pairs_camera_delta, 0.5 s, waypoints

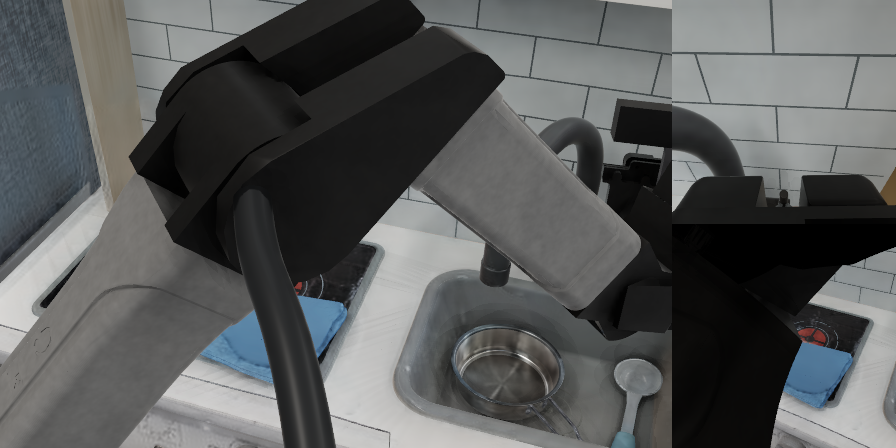R 253 16 710, 21 -35 91, 97 14 -18, 3. Camera 570, 0 -80 -60

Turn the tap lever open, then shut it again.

position x=-1 y=-7 z=-1 rotation rx=+0.7 ry=+0.0 rz=+0.3 grip=+1
